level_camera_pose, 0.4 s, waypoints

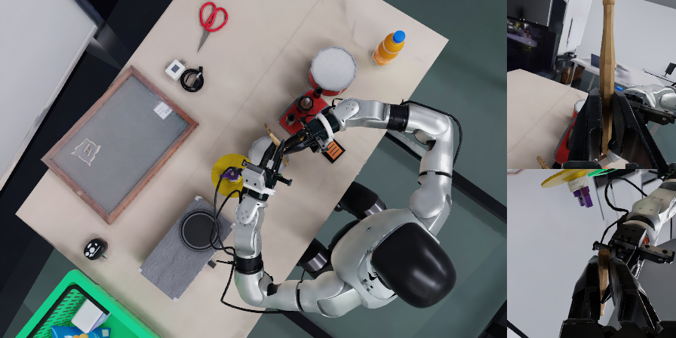R 73 948 139, -87 -1 -49, 48 -28 -83, 11. L 53 905 143, 38 -15 91, 85 -33 -41, 10. Camera 1194, 0 100 10, 100 0 0
R518737285413499451548472417011 L513726286538485591585467459010

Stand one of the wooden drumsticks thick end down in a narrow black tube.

R518737285413499451548472417025 L514727286539485591585467459000
